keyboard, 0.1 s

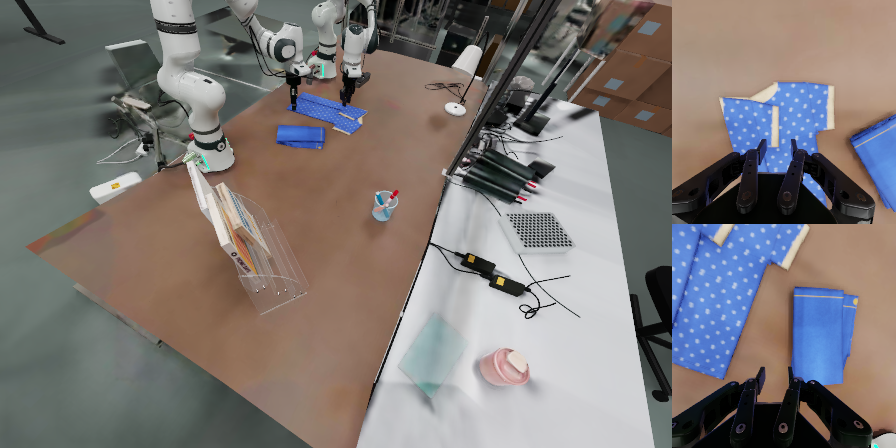R -153 766 1304, -1 100 -10, 4 -10 -99, 41. L 126 773 1395, 0 100 0, -54 0 -84, 41. Camera 869, 7 81 58, 100 -9 0

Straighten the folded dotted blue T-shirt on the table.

R> a1 r2 w13 i1 q4 x1 L> a3 r1 s8 q1 x1
